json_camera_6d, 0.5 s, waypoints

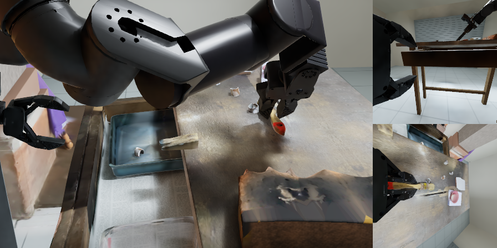R 179 -27 954, -2 39 92, 100 -1 3, 18. L -305 6 1213, 97 16 19, -22 89 40, 93. Camera 425, 0 -90 -43
{"right": {"position": [0.179, -0.027, 0.954], "rotation": [-0.022, -0.920, 0.391, 1.000, -0.012, 0.026], "gripper": 0.018}, "left": {"position": [-0.305, 0.006, 1.213], "rotation": [0.109, 0.430, -0.896, -0.223, 0.889, 0.400], "gripper": 0.093}}

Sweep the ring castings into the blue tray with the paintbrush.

{"right": {"position": [0.109, -0.022, 0.950], "rotation": [-0.019, -0.920, 0.391, 1.000, -0.010, 0.024], "gripper": 0.000}, "left": {"position": [-0.305, 0.006, 1.212], "rotation": [0.111, 0.431, -0.896, -0.223, 0.889, 0.400], "gripper": 0.093}}
